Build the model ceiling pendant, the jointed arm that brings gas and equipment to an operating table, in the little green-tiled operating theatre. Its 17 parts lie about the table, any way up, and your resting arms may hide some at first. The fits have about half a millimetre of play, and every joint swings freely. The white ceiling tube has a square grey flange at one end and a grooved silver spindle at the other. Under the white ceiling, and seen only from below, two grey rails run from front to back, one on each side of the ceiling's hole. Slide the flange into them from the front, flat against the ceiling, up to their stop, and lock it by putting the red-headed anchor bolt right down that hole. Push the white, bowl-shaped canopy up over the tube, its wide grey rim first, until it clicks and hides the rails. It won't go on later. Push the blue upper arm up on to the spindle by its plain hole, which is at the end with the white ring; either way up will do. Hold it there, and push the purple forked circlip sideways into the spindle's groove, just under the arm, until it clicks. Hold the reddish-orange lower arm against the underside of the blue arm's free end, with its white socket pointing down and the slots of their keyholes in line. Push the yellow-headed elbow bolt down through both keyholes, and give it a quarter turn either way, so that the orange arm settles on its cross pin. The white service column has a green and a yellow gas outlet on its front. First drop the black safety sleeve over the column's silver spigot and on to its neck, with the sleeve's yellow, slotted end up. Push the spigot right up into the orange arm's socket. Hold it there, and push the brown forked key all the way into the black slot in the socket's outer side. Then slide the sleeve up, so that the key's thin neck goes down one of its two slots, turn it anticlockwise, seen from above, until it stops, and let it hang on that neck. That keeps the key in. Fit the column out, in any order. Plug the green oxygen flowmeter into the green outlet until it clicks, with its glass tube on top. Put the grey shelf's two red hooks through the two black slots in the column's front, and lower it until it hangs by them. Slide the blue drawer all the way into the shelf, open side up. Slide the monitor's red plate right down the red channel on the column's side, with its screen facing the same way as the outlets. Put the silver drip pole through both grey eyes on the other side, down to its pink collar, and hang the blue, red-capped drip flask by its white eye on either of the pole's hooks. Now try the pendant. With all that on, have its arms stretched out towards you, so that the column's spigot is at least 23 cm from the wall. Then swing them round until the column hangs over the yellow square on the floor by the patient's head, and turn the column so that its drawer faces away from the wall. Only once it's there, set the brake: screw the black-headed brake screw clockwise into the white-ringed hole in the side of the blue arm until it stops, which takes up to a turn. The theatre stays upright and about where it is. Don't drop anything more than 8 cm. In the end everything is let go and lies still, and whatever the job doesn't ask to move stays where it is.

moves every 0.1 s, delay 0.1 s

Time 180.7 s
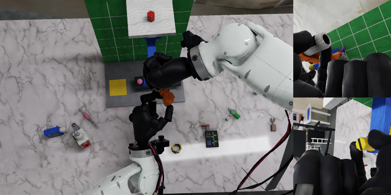C573 R504688330469574560586496550015e585617263 L515714312583467546451498587021e431721224

R502502499
R502502499
R502502499
R502501499
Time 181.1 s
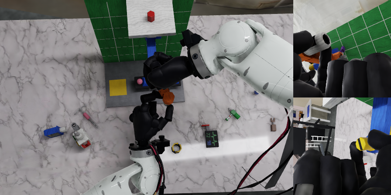C573 R504688330468574559586496551015e585618264 L515714312582466546451498587021e432721224

R501501499
R501502499
R502502499
R502502499
R502502499
R502502499
R502502499
R502502499 L500502500
R502502499 L500503500
R502502499 L500503500
R502502499 L500503500e503502494
R502501499 L500502500e502502494
R502501499 L500502500
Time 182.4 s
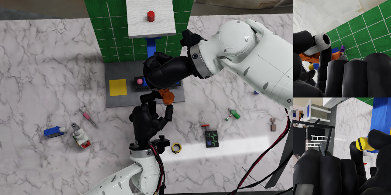C573 R504688330469574559586496551015e585618264 L514714312582466546450498587021e432722223

R502502499
R502502499
R502501499
R502501499
R502501499
R502501499
R502501499
R502501499
R502501499
R502501499500500499522 L501500500500500500522
R502501499500500499522 L501500500500500500522
R501501499500500499514 L500500500500500500515
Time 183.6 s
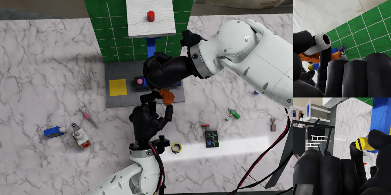C573 R504689329469575558585495552026e585618264 L514715313582467546450498587032e433722222

R500498503
R501498503
R500498502
R500498502
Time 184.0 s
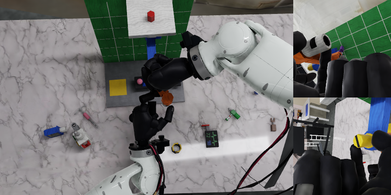C573 R504689329469575559586495551027e585617263 L514714313582466546450498587033e432722222

R502494497 L495502496
R504489492 L489504493
R505487490 L486506492
R504489491 L488505493e493502484
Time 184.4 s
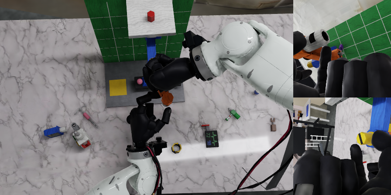C573 R506685328469574559586495551027e587616261 L511716311582466546451498587033e430722220

R504492492 L490504494e496502483
R503494493 L490505496
R502494493 L492504496
R502494494 L493503496
